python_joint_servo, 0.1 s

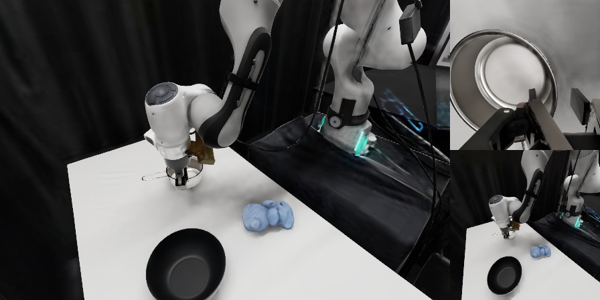R joints 1 36 -15 -116 -13 148 25, 554 -173 47, -10 -24 -97, 39 88 -26, 39. Camera 723 355 533, -44 -70 -56, -83 55 -3
arm.servo_j([0.021, 0.622, -0.255, -2.017, -0.224, 2.575, 0.436])
arm.gripper.move(0.039)

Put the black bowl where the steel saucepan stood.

arm.servo_j([0.020, 0.531, -0.216, -2.031, -0.196, 2.502, 0.410])
arm.gripper.move(0.038)
